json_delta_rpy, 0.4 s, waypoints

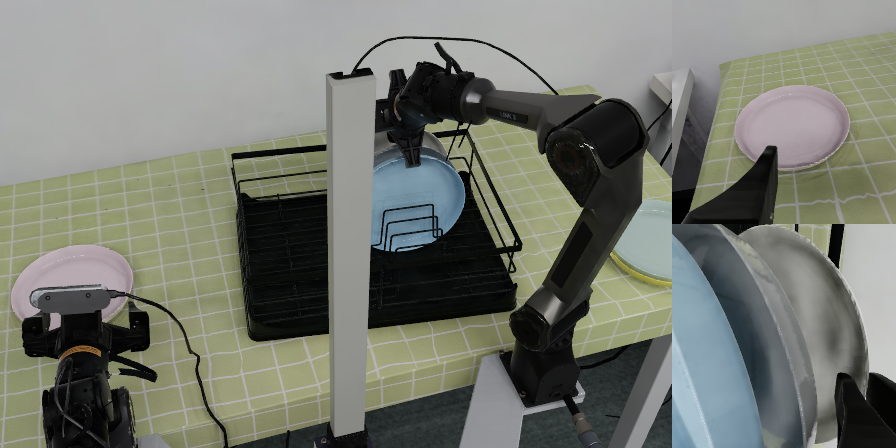R 364 -204 195, 67 -10 -74, 74 -4 67, 12. L 171 286 127, 93 -4 -36, -9 -99 -13, 100. Camera -600 168 957, 70 -20 -68, -27 -96 0

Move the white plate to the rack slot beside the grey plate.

{"right": {"position": {"x": -5.5, "y": 1.6, "z": 8.8}, "rotation": {"roll": 0.0, "pitch": -0.5, "yaw": 0.5}, "grip": 0.21}, "left": {"position": {"x": 0.0, "y": -0.1, "z": 0.1}}}
